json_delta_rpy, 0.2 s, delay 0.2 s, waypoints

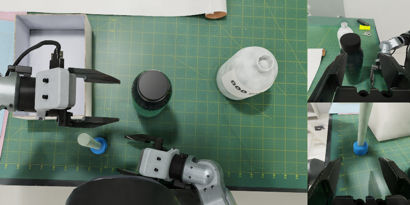R 118 23 41, 18 90 -40, 98 -21 -2, 62. L 205 40 256, -1 -96 -30, -100 1 2, 51. Camera 149 2 784, 10 -4 -99, 3 -100 5

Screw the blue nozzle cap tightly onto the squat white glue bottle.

{"right": {"position": {"x": 4.7, "y": 7.7, "z": -6.0}, "rotation": {"roll": -0.6, "pitch": 0.2, "yaw": 0.3}, "grip": 0.74}, "left": {"position": {"x": -4.8, "y": -0.1, "z": 2.9}, "rotation": {"roll": -3.6, "pitch": 0.8, "yaw": 0.8}}}
